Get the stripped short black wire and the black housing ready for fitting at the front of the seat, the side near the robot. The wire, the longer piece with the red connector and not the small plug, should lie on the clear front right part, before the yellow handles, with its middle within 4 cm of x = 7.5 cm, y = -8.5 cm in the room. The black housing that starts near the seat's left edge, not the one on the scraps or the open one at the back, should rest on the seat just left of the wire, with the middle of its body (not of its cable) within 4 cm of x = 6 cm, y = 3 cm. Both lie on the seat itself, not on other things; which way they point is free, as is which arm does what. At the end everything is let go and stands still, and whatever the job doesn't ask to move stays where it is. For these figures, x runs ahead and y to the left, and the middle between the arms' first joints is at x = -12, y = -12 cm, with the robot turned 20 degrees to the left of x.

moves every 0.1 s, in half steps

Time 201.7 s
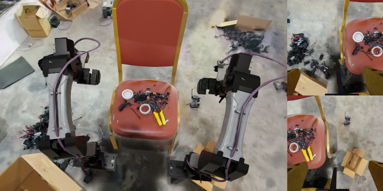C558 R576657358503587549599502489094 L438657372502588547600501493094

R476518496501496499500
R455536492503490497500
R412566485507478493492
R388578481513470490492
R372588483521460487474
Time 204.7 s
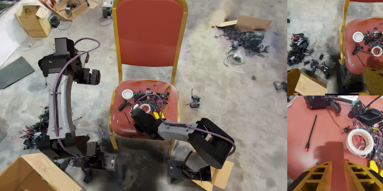C558 R500723353478577560577476560019 L438657372502588547600501493094

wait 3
R483496492487506502500
R466494484475514503500
R451492478463522506506
R447492471456526508506
R457506461449526507500
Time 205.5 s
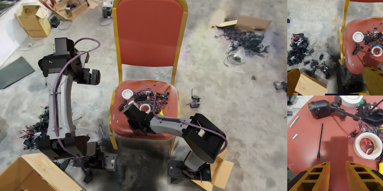C558 R492721354481583552584487553024 L438657372502588547600501493094

R462516456446528504500
R468532458455520501500
R470542465463514501500
R481534471476508499500
R488518478484504499500
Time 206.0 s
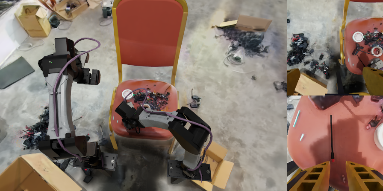C558 R487728351486592536590497543024 L438657372502588547600501493094

R491498483492500503500
R490492487494498503500
R488492489494496503500
R490492490496496501500
R491492492
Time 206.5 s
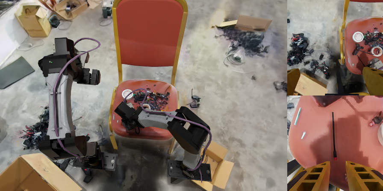C558 R486727350485593534590499543024 L438657372502588547600501493094

R496494493
R500498494
hold
hold
hold
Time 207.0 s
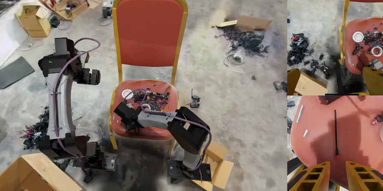C558 R486727349485593533590499544024 L438657372502588547600501493094

R499496501
R499496501
R499496501
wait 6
R496510507
R492524511501498501500
R490530513
R492538514
R497544509
R500542506
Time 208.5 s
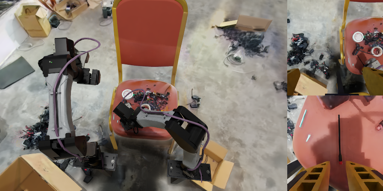C558 R484729350482592534589500545024 L438657372502588547600501493094

R503542503
R504542501
R508540500496498496476
R511538497494498494476
R513536496494500494492
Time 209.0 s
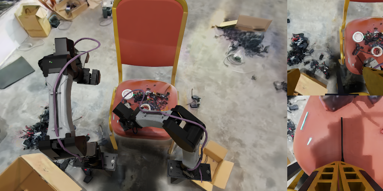C558 R482730351481592535589501546000 L438657372502588547600501493094

R514536494494500494500
R518522493494500494500
R521510493494500494500
R546490484496502493500
R567474476497504494500
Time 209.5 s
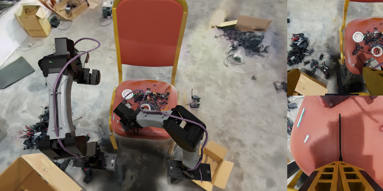C558 R485730350482593534589501545000 L438657372502588547600501493094

R602468463496512496500
R621468458497520497500
R632488455497524497500
R633506451496526496500
R611522460497522494500
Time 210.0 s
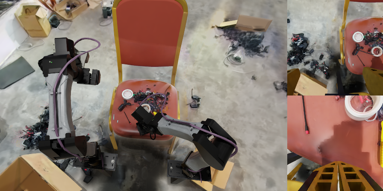C558 R507725342485592535594502535000 L438657372502588547600501493094

R588528469497516494500
R556532482499510496500
R538532492500508497500
R517520500
R507510504
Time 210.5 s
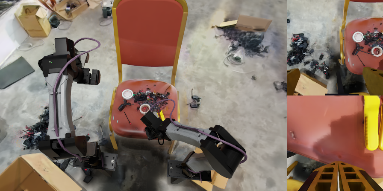C558 R516729338488593534595501531000 L438657372502588547600501493094

R506506506
R507506504
R510506501
R510508501
R508506500
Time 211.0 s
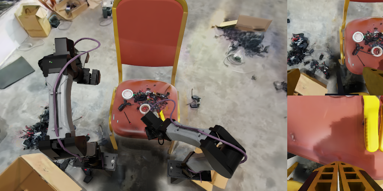C558 R516730338488593535595501530000 L438657372502588547600501493094

R506504500
hold
hold
hold
hold
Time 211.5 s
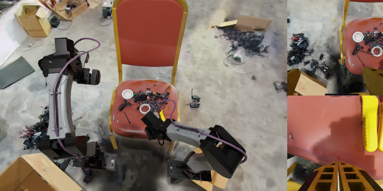C558 R517730338489593535596500530000 L438657372502588547600501493094

hold
hold
R480484506500496500524
R461470515500492500524
R417460529500484500517
R383458538500476500500
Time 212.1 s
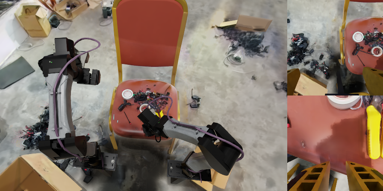C558 R510726342487592536595501532024 L438657372502588547600501493094

R369476538497472497500
R369490535497472497500
R394510526496480496500
R416522519496486496500
R448528511496490496500
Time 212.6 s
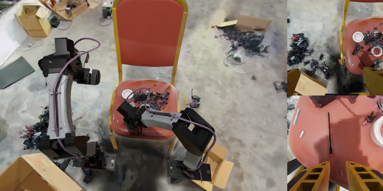C558 R488726350484593534591500542024 L438657372502588547600501493094

R466530509497492497500
R479518505499494501500
R480506503500494503500
R482500502500494503500
R483500500
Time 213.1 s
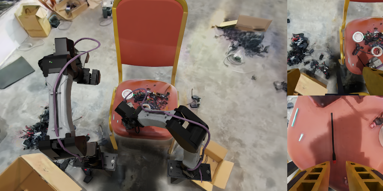C558 R486729351485593534590499543024 L438657372502588547600501493094

R486502500
R486502500
R487502499
R489500497
R491498497
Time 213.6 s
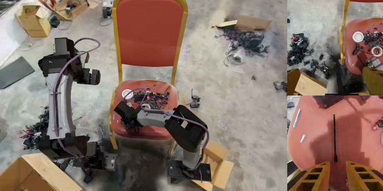C558 R485729351484593533589499545024 L438657372502588547600501493094

R494500497
hold
hold
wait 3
R501506501
R500512503
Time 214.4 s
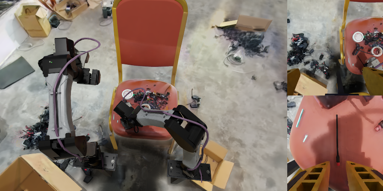C558 R484729351484593533589500545024 L438657372502588547600501493094

R501512504
R501516504
R503516503
R504514501
R506516500
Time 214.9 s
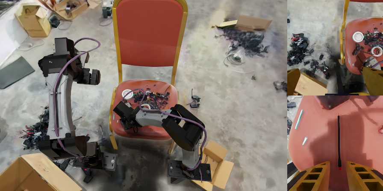C558 R483731352483593533589500546024 L438657372502588547600501493094

R508520497
R511524497
R513526496
R513526496
R511526497
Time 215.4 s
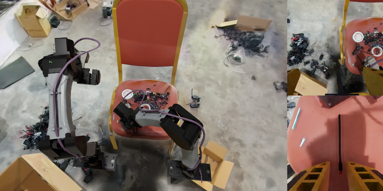C558 R483733352483593533589500546024 L438657372502588547600501493094

R513526496
R513530496
R515534493
R518540490497502494500
R521544490496502493500
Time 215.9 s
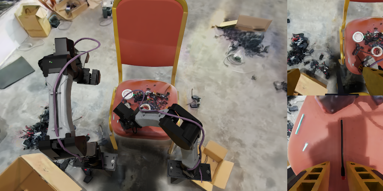C558 R481734353480591536589502546024 L438657372502588547600501493094

R500500500500500500500
R500500500500500500500
hold
R503502497
R513500493496500496500
R522500485493502493500
R528502482490502490500
R534504480490502487500
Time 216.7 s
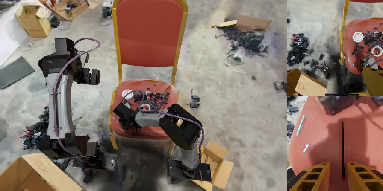C558 R481734353480591536589502546024 L438657372502588547600501493094

R532504481490502490500
R528504482491502492500
R528504482493502493500
R528502482493502493500
R528504482493502493500
R528504482493502493500
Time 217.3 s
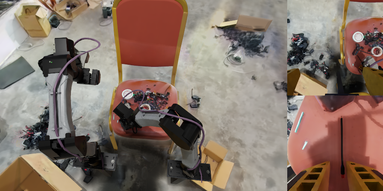C558 R482734352481592534589501546024 L438657372502588547600501493094

R522504485494502494500
R517502491497502494500
R510502496
R506504497
R504502499
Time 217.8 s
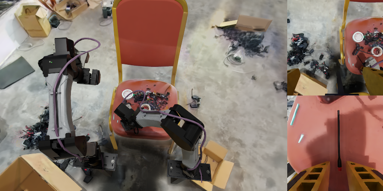C558 R484734351483593533589500546025 L438657372502588547600501493094

R504502501
R504502501
R504502501
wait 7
R503504500499500499476
R503504500499500499476
R500504500500500500491
R499504501
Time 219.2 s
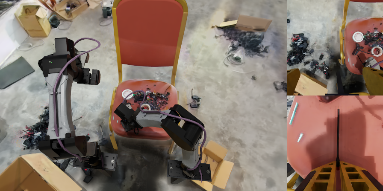C558 R484734350483593533589500545005 L438657372502588547600501493094

R499506501
R499506501
R503494500
R506480497
R531466488
R555450481500504500497
R583446471501512504497
R594444471504520507497
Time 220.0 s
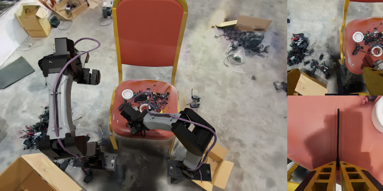C558 R497730345489595530590497542005 L438657372502588547600501493094

R597460471507524510497
R594472474507524510497
R573488482507520510497
R552496492507514513497
R518502504507508513497
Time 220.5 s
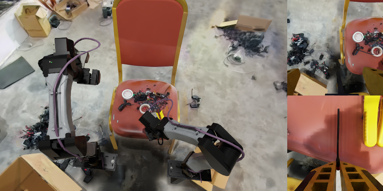C558 R519731336496595530595495531005 L438657372502588547600501493094

R499504513509504514497
R476492522512500517497
R472486523512500517497
R472484523510500515497
R472484523509500514497
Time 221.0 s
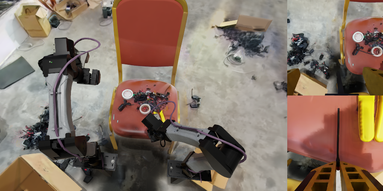C558 R521733335495595531595495530005 L438657372502588547600501493094

R474482522509500514497
R474482522509500514497
R475484520507500513497
R478486515504500510497
R483488509503498508497
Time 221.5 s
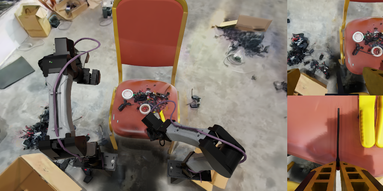C558 R519732337492594534596498529005 L438657372502588547600501493094

R487488507503498506497
R490490504
R493492504
R496496501
hold
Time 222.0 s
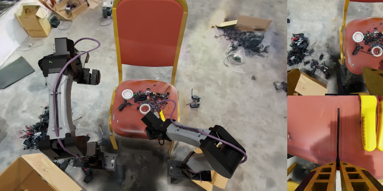C558 R517730338490593535596500529005 L438657372502588547600501493094

hold
hold
R501508499 L516524498497506500500
R501512499 L530548498496512501500
R501516499 L556594493489528503484
R504522496 L572618494486542506484
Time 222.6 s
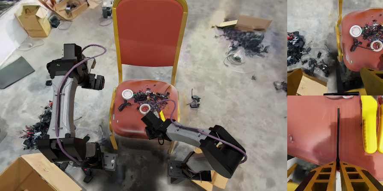C558 R516730339488592536596501529005 L445668370506591540599500484083

R507528493 L582634498483556509470
R510532490496500496497 L585640504485566510478
R511528488494500494514 L586644508486568509471
R510522490496500496512 L588650512485566507482
R511502488496500496509 L578644517492550503491
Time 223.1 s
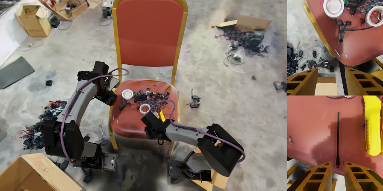C558 R516732339488592537596501530016 L461699366513597519584499446040

R514486486496500496500 L570634523499534501500
R524452478496500496500 L547604526506518497500
R529420473 L535580533508508497500
R545404465496500496540 L519544529510502496500
R561410453491500492540 L513520521508500497500
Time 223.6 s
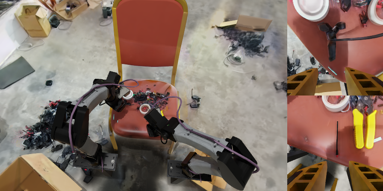C558 R518716338484590540595504530044 L469718369515597517578500437040

R572440448487500488540 L507506510
R572464448486500483540 L504506501
R554492458484500485531 L501506496
R535506470486500486512 L500508492
R521512481488500489500 L500508492
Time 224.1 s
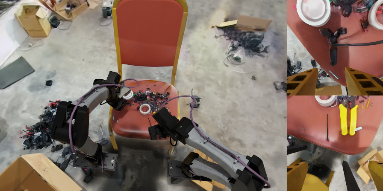C558 R526708332487592537596501529094 L469718371515597520577501437040

R511508488493500493500 L498506493
R507506493494500494500 L499502496
R506506494496500496500
R504504496
R503504497
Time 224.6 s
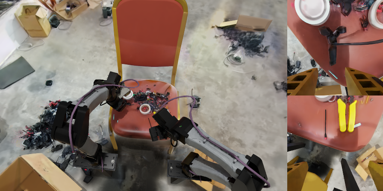C558 R528709331489593535596500529094 L469718370515597519578500437040

hold
hold
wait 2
L506522506
L513542512
L516554518
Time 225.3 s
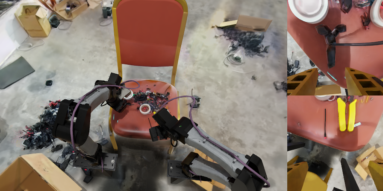C558 R528709331490593535596500529094 L470722370515598516577499437040

L516554524
L513536527507500498500
L512524528508500497500
L509510522508500497500
L507506518507500498500
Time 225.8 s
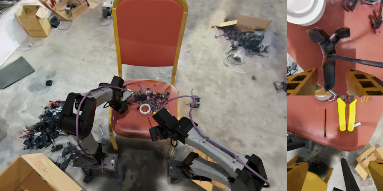C558 R528709331490593535596500529094 L471729371515598516577499437040

L506502514507500498460
L504502510504500499460
L503502508503500500482
L503502508503500500484
L503488500503500500484
L503474494503500500484
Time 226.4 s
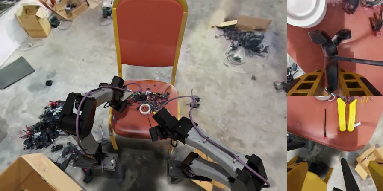C558 R528709331490593535596500529094 L472730372515597517578499437016

L513458466
L524444437
L539450404
L546468380
L537498389496494501490
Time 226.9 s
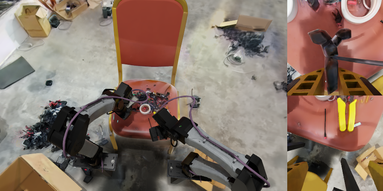C558 R528709331490593535596500529094 L481723357517597519574500433016

L526512412496490501490
L512520453499486501490
L504520479501486501490
L501508501507488498490
L502498510507492498490
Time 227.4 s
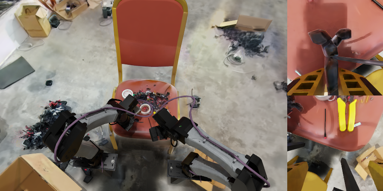C558 R528709331490593535596500529094 L483728346515598516576499436016

L502494513507494498490
L502492510506498497490
L502492507
L500492506
L499494504
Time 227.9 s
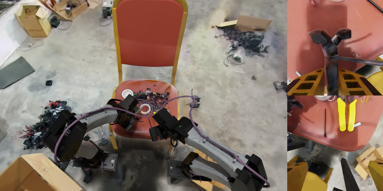C558 R528709331490593535596500529094 L483728347515597517577499437016

L499494504
L500494503
hold
hold
hold
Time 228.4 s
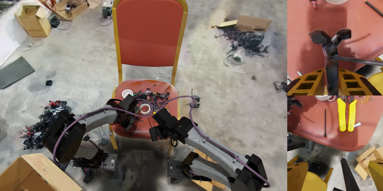C558 R528709331489593535596500529094 L484727347516597518577500437016

hold
L500506500
L500510500
L500516500
L500518500
L501518501
L501518501
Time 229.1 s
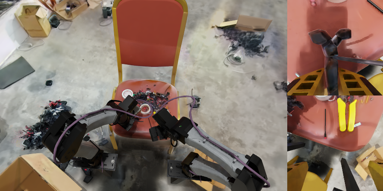C558 R528709331489593535596500529094 L484729347516597519577500437016

L501514501499500501520
L500510500497500503520
L497494497497500503517
L493478493
L488440486
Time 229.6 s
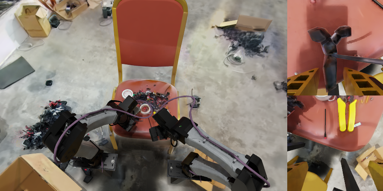C558 R528709331490593535596500529094 L483728347515597518577500437035

L488404486
L490378487500500500540
L484376482497500503540
L480404475490500507540
L477428472487500510520
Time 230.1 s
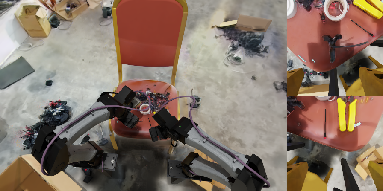C558 R528709331490593535596500530094 L483705347519595523577500437088

L480464475487500510511
L484484479489500509500
L490494485492500506500
L496494493
L499492499
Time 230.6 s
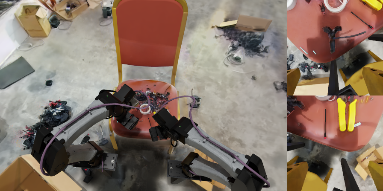C558 R528709331490593535596500530094 L481703344515597518577500437093

L501490501
L501492501
L503496500
hold
hold
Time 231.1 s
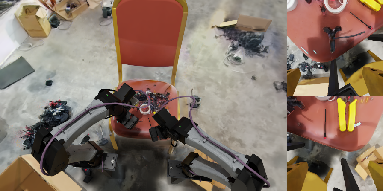C558 R528709331490593535596500530094 L481702344515597518577500437093

hold
hold
hold
hold
hold
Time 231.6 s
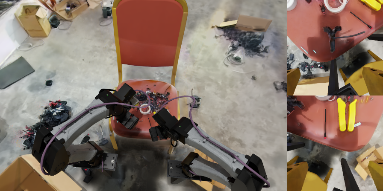C558 R528709331490593535596500530094 L481702344515597518577500437093

hold
hold
hold
hold
hold
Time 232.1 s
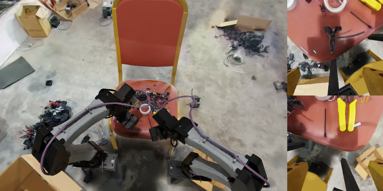C558 R528709331490593535596500530094 L481702344515597518577500437093

hold
hold
hold
hold
hold
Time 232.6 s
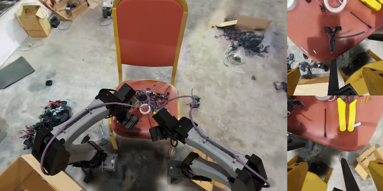C558 R528709331490593535596500530094 L481702344515597518577500437093

done
